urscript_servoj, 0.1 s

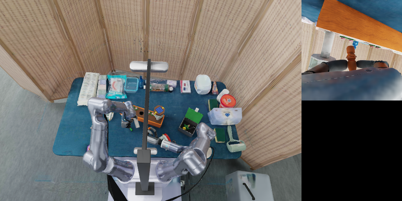R joints 50 -98 -13 -92 -96 67 -131, 313 -20 129, 96 6 -29, -14 96 -24, 14, tips -10 102 112, -23 124 133, -28 82 85, -45 82 78, -63 85 73. L joints -114 -61 9 -97 -125 42 23, 366 81 163, 47 -69 -56, 5 65 -76, 25, tips -5 93 119, 14 120 146, 16 84 79, 34 89 74, 51 88 66. Camera -188 -7 1331, 52 -1 -85, 2 -100 3
servoj([0.8750, -1.7147, -0.2326, -1.6113, -1.6699, 1.1728, -2.2835]) # right
rq_move(220) # right
set_thumb([-0.010, 0.102, 0.112]) # right
set_index([-0.023, 0.124, 0.133]) # right
set_middle([-0.028, 0.082, 0.085]) # right
set_ring([-0.045, 0.082, 0.078]) # right
set_little([-0.063, 0.085, 0.073]) # right
servoj([-1.9951, -1.0665, 0.1598, -1.6891, -2.1844, 0.7351, 0.4026]) # left
rq_move(192) # left
set_thumb([-0.005, 0.093, 0.119]) # left
set_index([0.014, 0.120, 0.146]) # left
set_middle([0.016, 0.084, 0.079]) # left
set_ring([0.034, 0.089, 0.074]) # left
set_little([0.051, 0.088, 0.066]) # left

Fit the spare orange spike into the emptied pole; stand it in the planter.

servoj([0.8884, -1.7336, -0.2545, -1.5445, -1.7197, 1.1661, -2.3768]) # right
rq_move(255) # right
rq_move(255) # left
set_thumb([-0.005, 0.092, 0.119]) # left
set_index([0.014, 0.119, 0.146]) # left
